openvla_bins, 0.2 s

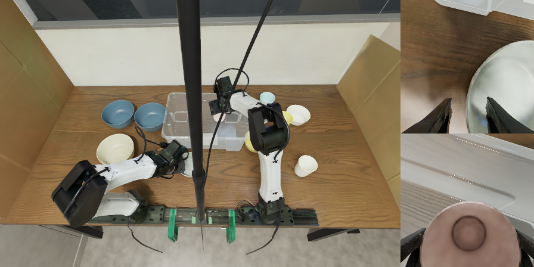R 98 -129 1041, -14 4 99, 96 -25 15, 77. L -102 144 918, 15 15 98, 97 -21 -12, 34. Camera 882, -2 -56 -83

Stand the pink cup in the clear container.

128 128 128 129 128 128 255 128 127 128 128 127 126 0
